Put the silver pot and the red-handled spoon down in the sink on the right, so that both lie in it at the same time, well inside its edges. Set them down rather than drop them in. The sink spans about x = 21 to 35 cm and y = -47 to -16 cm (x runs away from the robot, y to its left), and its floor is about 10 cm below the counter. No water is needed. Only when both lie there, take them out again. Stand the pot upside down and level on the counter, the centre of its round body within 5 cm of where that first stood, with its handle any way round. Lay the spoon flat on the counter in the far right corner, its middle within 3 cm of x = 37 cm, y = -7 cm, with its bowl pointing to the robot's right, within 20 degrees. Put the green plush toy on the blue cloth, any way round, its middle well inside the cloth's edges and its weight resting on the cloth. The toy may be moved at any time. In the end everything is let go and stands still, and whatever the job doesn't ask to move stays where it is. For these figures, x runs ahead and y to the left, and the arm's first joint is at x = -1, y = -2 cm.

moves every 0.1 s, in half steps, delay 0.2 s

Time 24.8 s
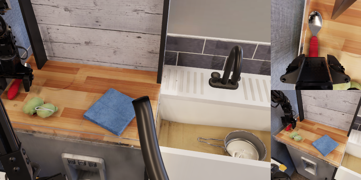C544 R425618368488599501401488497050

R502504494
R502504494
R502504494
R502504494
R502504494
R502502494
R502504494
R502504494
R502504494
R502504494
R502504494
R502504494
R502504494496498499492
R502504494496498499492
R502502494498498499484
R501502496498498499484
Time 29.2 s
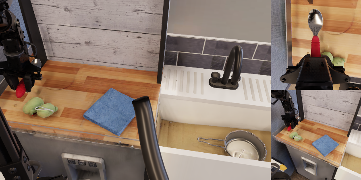C544 R437607358488599501401488509024

R557484491501514498490
R570486484498516499490
R581484482500520500490
R558486489501514498490
R556492488501514498490
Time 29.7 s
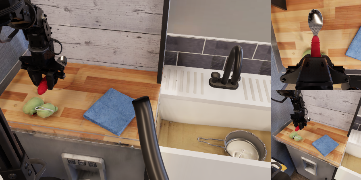C544 R452604356488599502404488525024

R567494486500518500490
R581494482498522499490
R559494487501516498490
R555496484498514499490
R566496483498516499490
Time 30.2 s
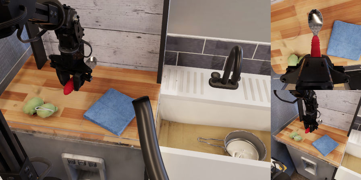C544 R468602355489599504410488541024

R582498480498522499490
R555498484501516498490
R555500486498514499490
R567500488498516499490
R581498488499520497490
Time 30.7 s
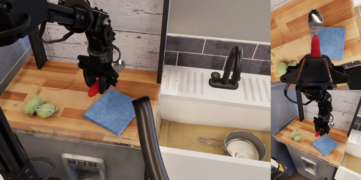C544 R480602353490599506415488551024

R562498490499516497490
R559500487498514499490
R569502482498516499490
R582502480496522499490
R558502483496514499490
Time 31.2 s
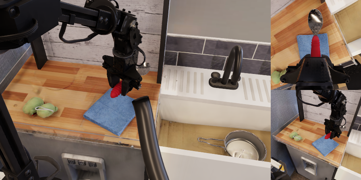C544 R494602351491599508423488562024

R555502484497514501490
R567500481497518501490
R580500479498522499490
R554502481497514501490
R552512483498514499490
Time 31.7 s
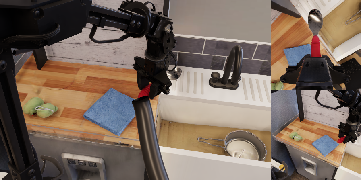C544 R510602349493599509434489574024

R562520484498520499490
R574524484498526499490
R553518483498518499490
R534536486498514499490
R526556491500514500490
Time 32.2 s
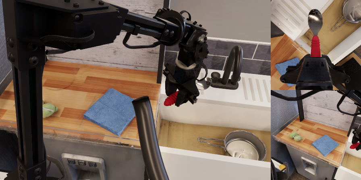C544 R523605347494599510446489583024

R524572491499518502490
R514550488497512503490
R502550486496508505490
R495562490499508504490
R490576491496510505490
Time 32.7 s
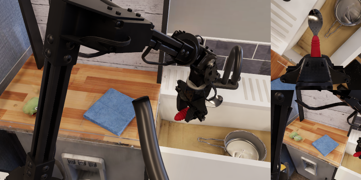C544 R530617346497599511454489588024

R488560486496506507490
R492558491
R497556495500498500490
R495558494
R495548494
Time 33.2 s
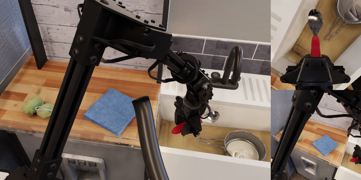C544 R529630346496599511459488591024

R497530497
R499524497
R503522499
R504520499501496498490
R504516501
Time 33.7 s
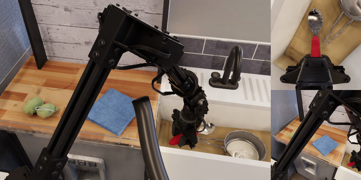C544 R529640345494599510460489591024

R502516501
R504516501
R504516501
R502510501
R503504499
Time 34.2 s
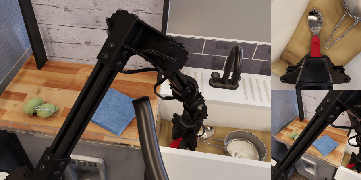C544 R529644346495599510459489590024

R501504498
R501502498
R499504496
R499504496
R499504496
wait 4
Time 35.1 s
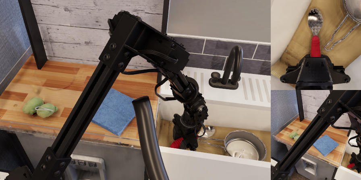C544 R530645346496599511458488590024

R498500499500500500514
R498500499500500500510
R500500500500500500507
hold
hold
